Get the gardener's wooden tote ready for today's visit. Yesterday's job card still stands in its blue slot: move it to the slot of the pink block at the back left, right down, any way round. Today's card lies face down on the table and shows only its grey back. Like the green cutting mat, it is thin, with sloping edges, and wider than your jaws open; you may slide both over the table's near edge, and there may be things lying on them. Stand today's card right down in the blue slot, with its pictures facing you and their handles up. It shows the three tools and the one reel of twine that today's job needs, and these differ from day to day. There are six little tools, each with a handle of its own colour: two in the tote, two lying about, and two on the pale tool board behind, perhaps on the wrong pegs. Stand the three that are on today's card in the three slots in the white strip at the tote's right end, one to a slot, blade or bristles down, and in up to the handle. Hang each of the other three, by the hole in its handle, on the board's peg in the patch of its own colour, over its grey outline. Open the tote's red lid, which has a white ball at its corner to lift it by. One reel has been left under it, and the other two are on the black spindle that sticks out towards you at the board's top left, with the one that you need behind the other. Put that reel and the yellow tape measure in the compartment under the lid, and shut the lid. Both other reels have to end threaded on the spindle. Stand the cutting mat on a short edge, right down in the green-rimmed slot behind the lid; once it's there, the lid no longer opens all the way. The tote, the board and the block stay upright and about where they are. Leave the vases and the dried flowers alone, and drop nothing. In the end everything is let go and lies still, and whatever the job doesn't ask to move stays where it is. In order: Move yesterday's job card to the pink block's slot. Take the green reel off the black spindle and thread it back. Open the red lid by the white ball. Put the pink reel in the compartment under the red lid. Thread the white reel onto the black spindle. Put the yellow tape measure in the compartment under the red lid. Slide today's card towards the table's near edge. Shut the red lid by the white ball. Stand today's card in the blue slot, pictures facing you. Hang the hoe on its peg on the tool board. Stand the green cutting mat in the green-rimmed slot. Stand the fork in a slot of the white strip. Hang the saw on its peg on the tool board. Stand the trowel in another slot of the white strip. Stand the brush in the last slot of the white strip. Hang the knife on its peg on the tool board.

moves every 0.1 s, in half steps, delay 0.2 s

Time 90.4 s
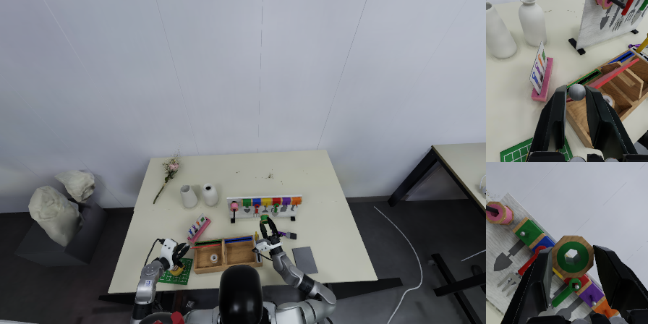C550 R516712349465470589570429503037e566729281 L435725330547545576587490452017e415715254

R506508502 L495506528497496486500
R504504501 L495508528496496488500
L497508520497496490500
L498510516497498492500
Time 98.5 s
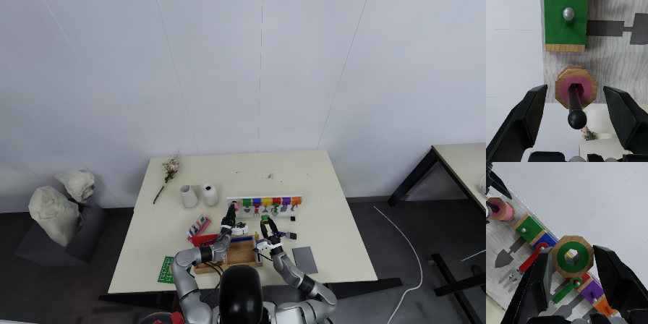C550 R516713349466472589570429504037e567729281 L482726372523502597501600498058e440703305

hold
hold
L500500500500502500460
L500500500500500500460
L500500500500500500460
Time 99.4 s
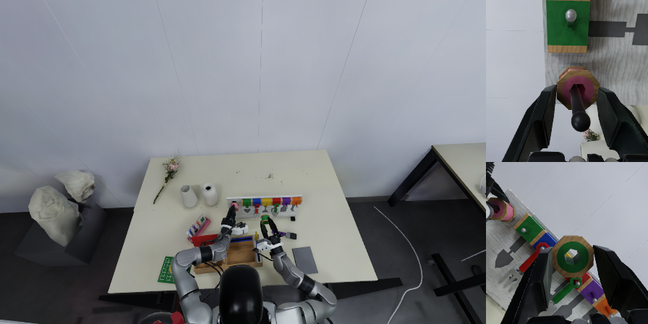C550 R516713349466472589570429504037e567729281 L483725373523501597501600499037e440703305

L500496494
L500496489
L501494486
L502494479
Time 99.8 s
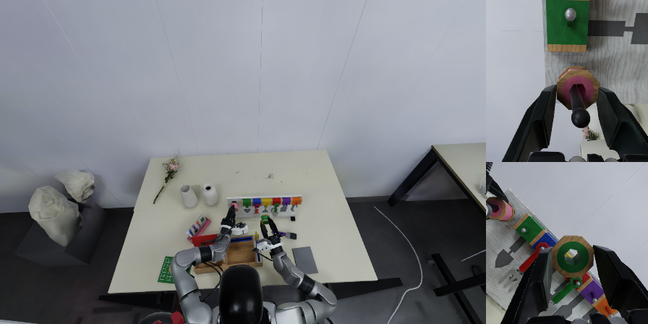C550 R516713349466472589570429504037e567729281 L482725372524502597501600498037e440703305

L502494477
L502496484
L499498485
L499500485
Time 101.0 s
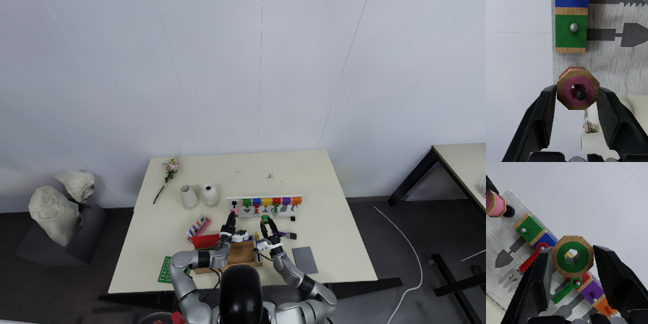C550 R516713349466472589570429504037e567729281 L483724364524501597501600499038e438703304

L499504497
hold
hold
hold
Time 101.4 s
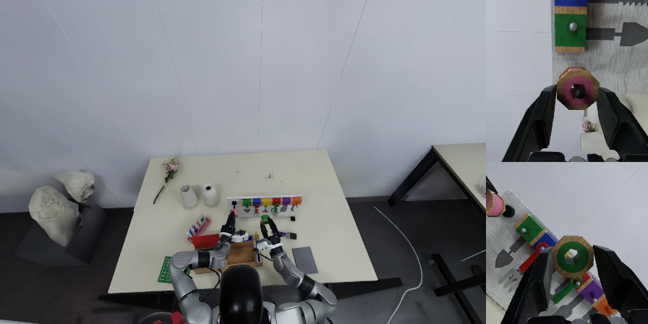C550 R516713349466472589570429504037e567729281 L483724364523501597501600498038e438703304

L501502498
L501500496
L502500494
L504500491
L502500490
L502500490
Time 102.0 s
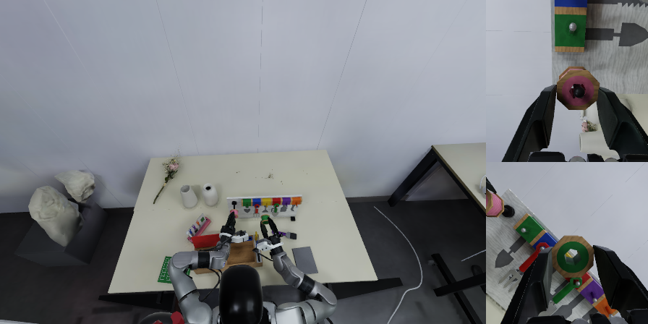C550 R516713349466472589570429504037e567729281 L483724363523501597501600498038e438703304

L502500490
L502500490
L500500494
hold
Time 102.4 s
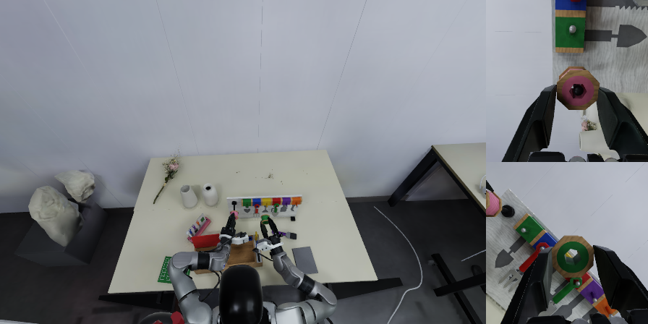C550 R516713349466472589570429504037e567729281 L483724361523501597501600498038e438703304

hold
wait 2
L499502491
L500502483
L500500472
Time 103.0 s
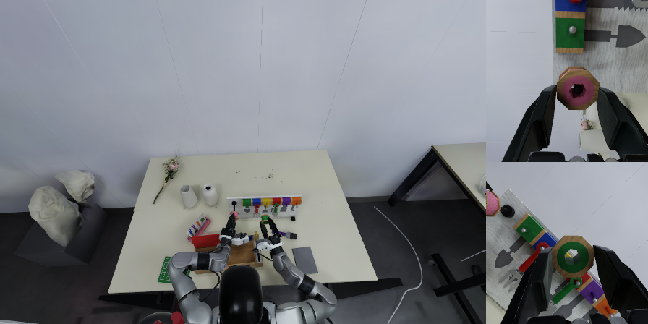C550 R516713349466472589570429504037e567729281 L483724361523501597501600498038e437704304

L503498465
L501498458497502501490
L501498453496502500490
L495498464480504497490
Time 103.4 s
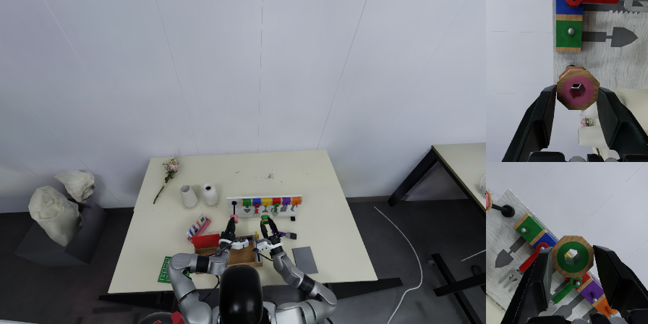C550 R516713349466472589570429504037e567729281 L483725356523502597501600498038e436705303

L489496474467506491490
L486496480457506490490
L494500476453508488490
L496504473450508489490
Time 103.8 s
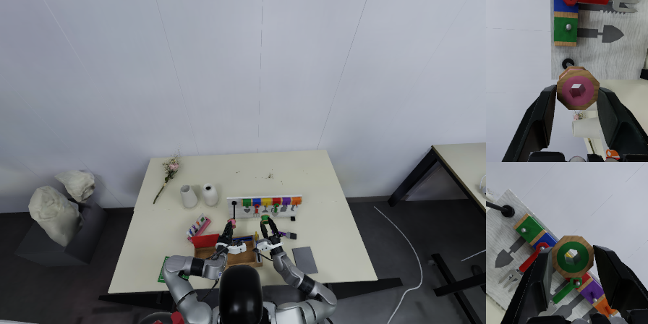C550 R516713349466472589570429504037e567729281 L480724350523513596503599486038e433702300

L494502472450506491490
L493504469451504494490
L493504469451502494490
L488506470450500496490
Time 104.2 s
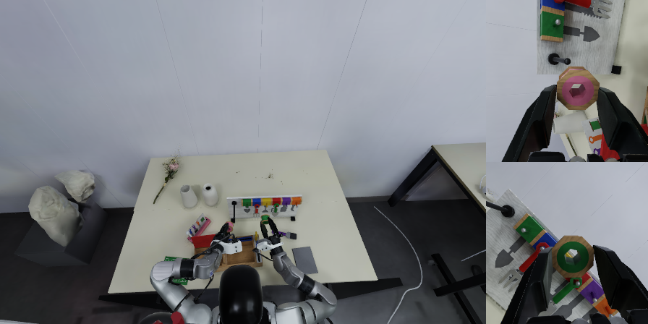C550 R516713349466472589570429504037e567729281 L478723346527538588507591459038e427693294

L484506468449500498490
L483508468451500498490
L481510467451498500490
L477516465451498500490
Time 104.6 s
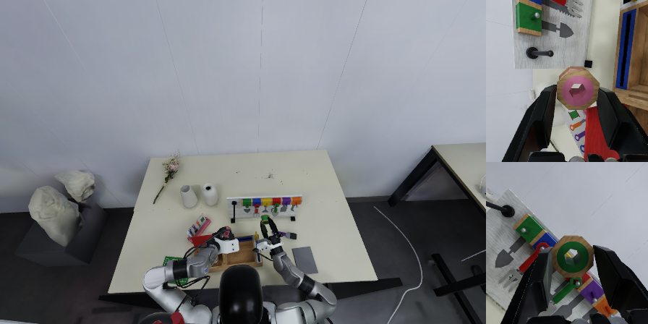C550 R516713349466472589570429504037e567729281 L475723341528561574509575435038e425687289

L473522466450498502490
L465528467452498503490
L465528469454498503490
L458536469454498503490
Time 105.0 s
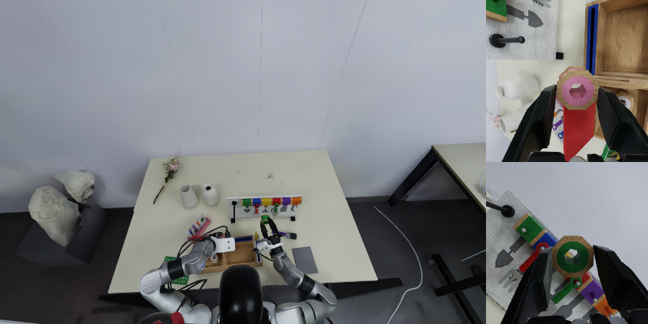C550 R516713349466472589570429504037e567729281 L471725334528580553509553416038e424685286

L457542468454498503490
L451552470454498503490
L448560469452500501490
L460544480468500500490
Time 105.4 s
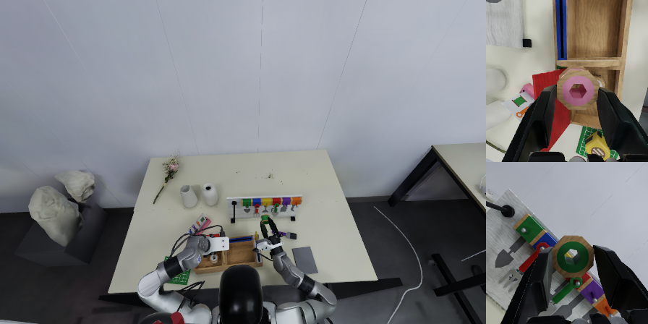C550 R516713349466472589570429504037e567729281 L465731328526592529508528404038e423686284

L465540486476500501490
L470542488478498500490
L466546487478498500490
L472538489483498500490
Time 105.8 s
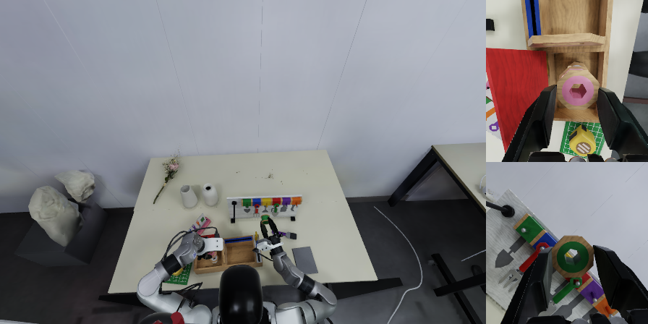C550 R516713349466472589570429504037e567729281 L458739324526596510509508401038e422688284

L482532495489500500490
L490530498494500500490
L496526500
L496522500
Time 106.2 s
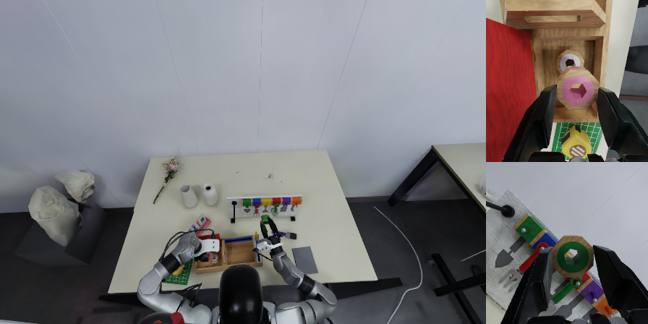C550 R516713349466472589570429504037e567729281 L455745323527596502509499400038e421690284

L497520501
L496522499
L498522499
L496518499
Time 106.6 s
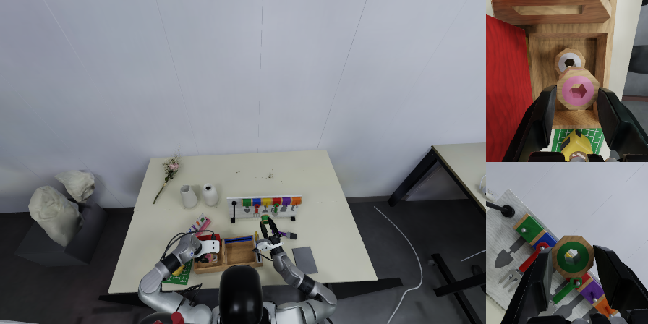C550 R516713349466472589570429504037e567729281 L454748323527596501509499400038e421691285

L498512499
L496506499
L496504499
L496504499
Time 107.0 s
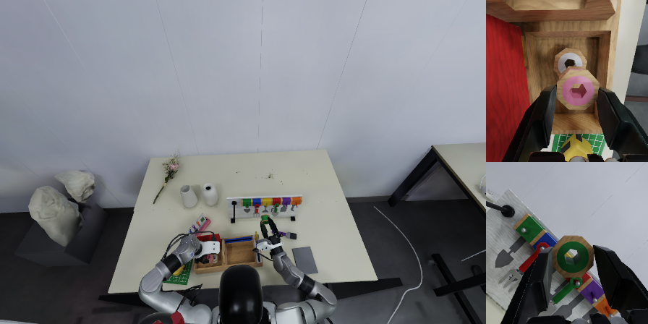C550 R516713349466472589570429504037e567729281 L454750323527596502509499400038e421692285

L496504499
L498504499
hold
hold
hold
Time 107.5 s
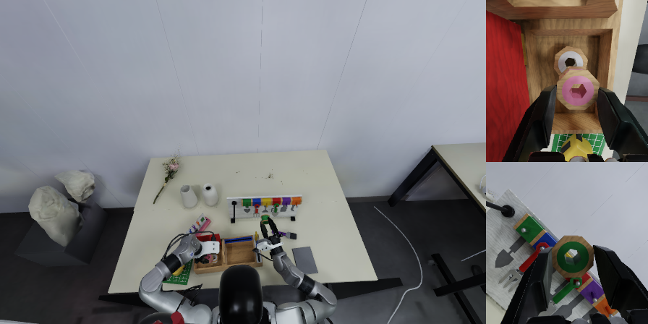C550 R516713349466472590570429504037e567729281 L454751323527596501509499400038e421692285

hold
L483498500498500510490
L466496500497500518490
L453494499497500525490
L449492499499498525490
L460498499499498519490
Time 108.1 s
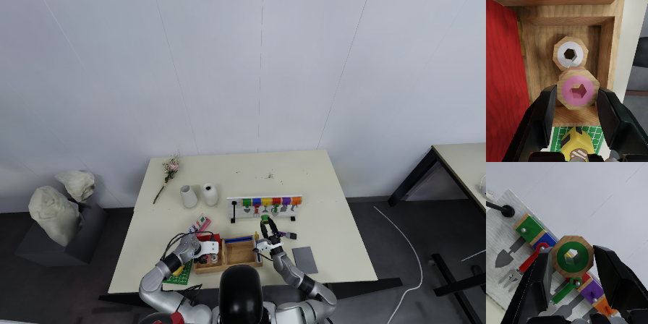C550 R516713349466472590570429504037e567729281 L451751322521598500509498400038e422692285

L472506500499498513490
L487514501500500506490
L495522502
L499528502
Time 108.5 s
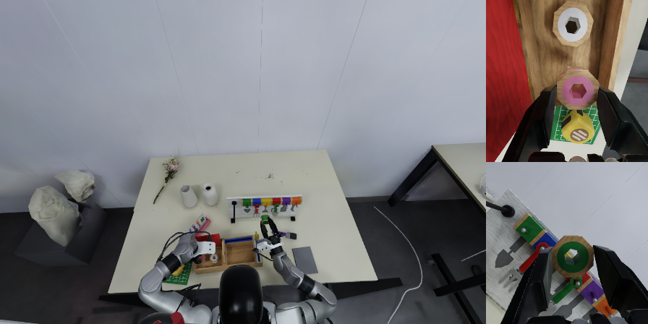C550 R516713349466472590570429504037e567729281 L445751322511599499509498400038e422691285

L499528502
L499524502
L500518500
L502510501
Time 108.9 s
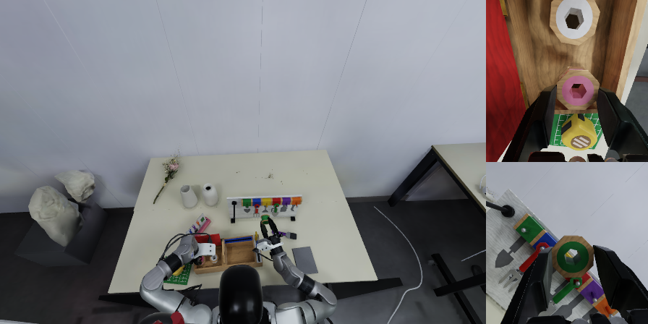C550 R516713349466472590570429504037e567729281 L444756322509600498509498400038e422693286

L502504501
L503500499500500500514
L501500498500500500513
L501500498498500499511
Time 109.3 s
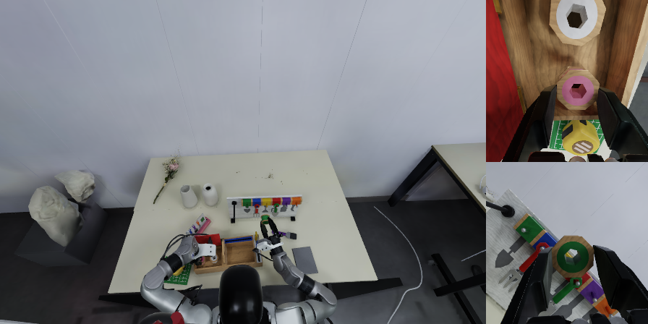C550 R516713349466472590570429504037e567729281 L444758322509600499509498400038e422694287

hold
hold
hold
L503480499
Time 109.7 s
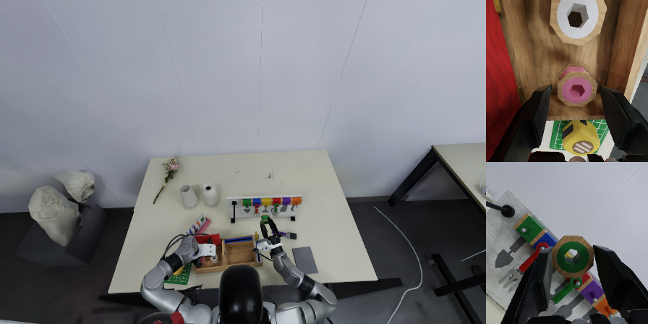C550 R516713349466472590570429504037e567729281 L444758322509600499509498400049e422693287

L502462501
L518462503502502494500
L535472505502506488500
L557486507503510480500
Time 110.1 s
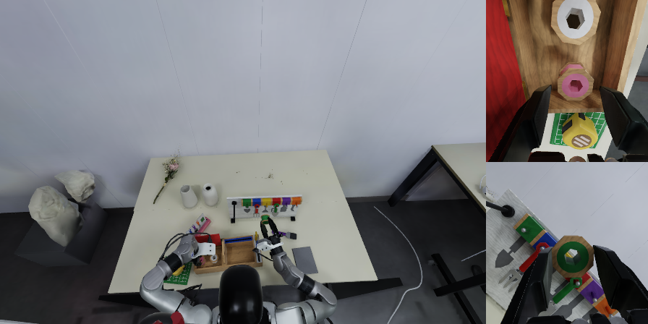C550 R516713349466472590570429504037e567729281 L444754322509600499509498400049e422692286

L568492512504512478500
L554496510505510482500
L545500507502508484500
L540502507501506486500
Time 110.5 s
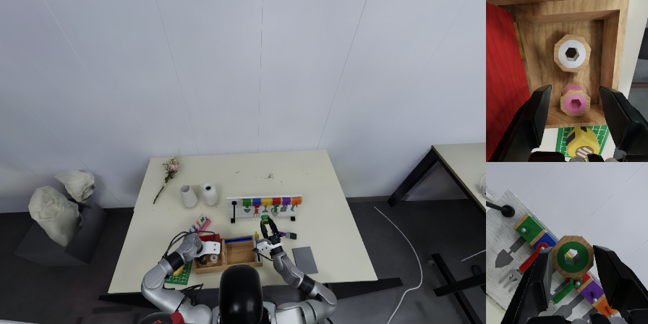C550 R516713349466472590570429504037e567729281 L453752323518598499503498400049e423692288

L534502507502506488500
L519506505503502493500
L507510503
L506516502
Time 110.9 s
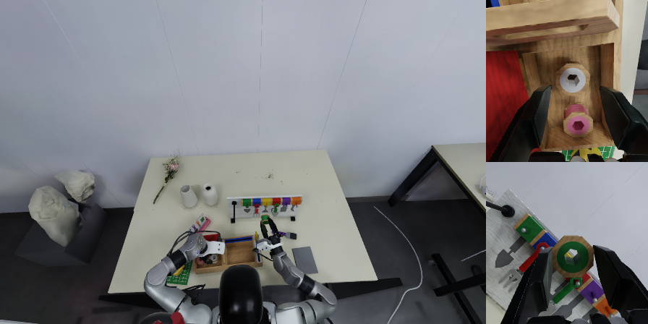C550 R516713349466472590570429504037e567729281 L458753324525597498499499400049e424693290

L505518504
L503516503
L501516503
L500516500
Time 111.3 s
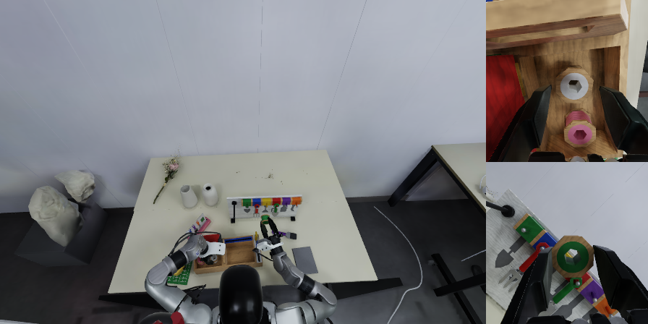C550 R516713349466472590570429504037e567729281 L459756324526597499499499400049e424695290

L500516500
L499514502e497516501
L501510503e497514501
L502500507
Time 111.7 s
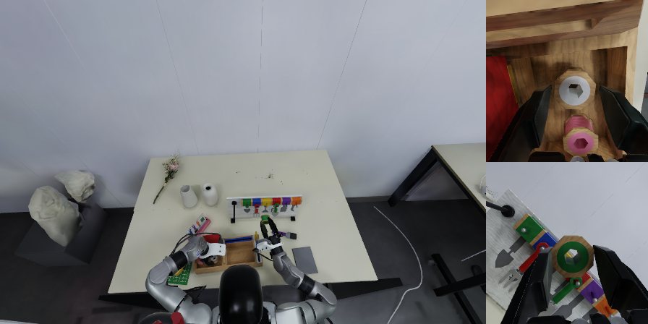C550 R516713349466472590570429504037e567729281 L459759324526596499500499400049e424696291

L502496505
L500496504
L500498504
L501498503
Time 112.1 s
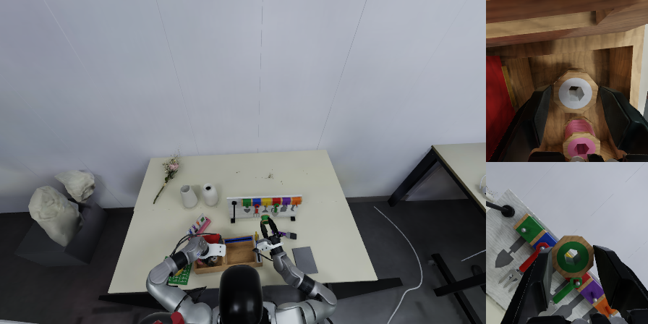C550 R516713349466472590570429504037e567729281 L459760324526596499500499400049e424697291

hold
hold
hold
hold
L500500500500500500460
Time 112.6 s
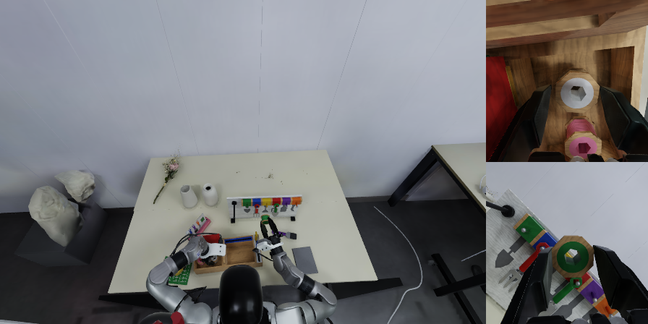C550 R516713349466472590570429504037e567729281 L459760324526596499500499400049e424697291

L500500500500500500460
L500500500500500500463
L500500500500500500464
L500500500500500500464
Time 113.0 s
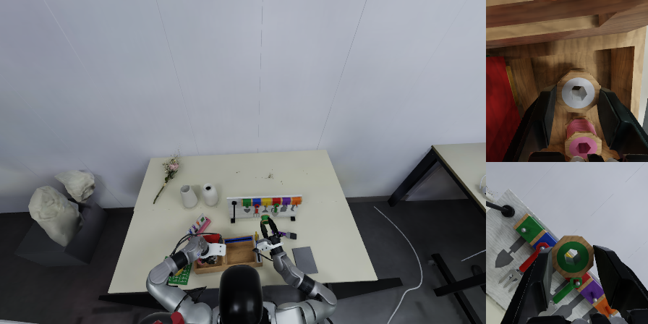C550 R516713349466472590570429504037e567729281 L459760324526596499500500400038e424697291

L500472500
L500444500
L500426500
L504424495503498499490
